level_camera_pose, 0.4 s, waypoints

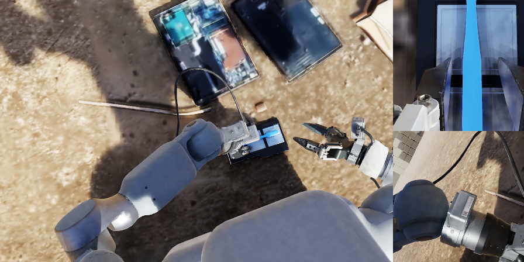R 241 1154 188, -90 19 40, 38 80 47, 101. L 152 1429 198, 47 87 11, 31 -5 -95, 32. Camera 1452, 0 99 16, 100 0 0
R560789297410519540538580547101 L538857299547587511531495405032

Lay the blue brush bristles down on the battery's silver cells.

L538855299547587511531495405032
